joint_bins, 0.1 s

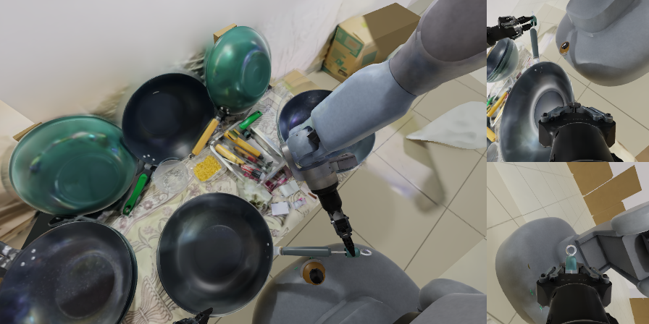R joints 19 91 -132 66 -85 42 71, 158 -92 129, -89 5 -46, -39 45 80, 26. L joints 87 -25 -12 -90 41 -44 14, 221 290 73, 13 -65 -75, -70 48 -54, 3. Camera 271 168 746, 35 -22 -91, -51 -86 1

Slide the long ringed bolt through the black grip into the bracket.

128 128 129 128 128 128 127 0 128 128 128 128 128 128 128 0
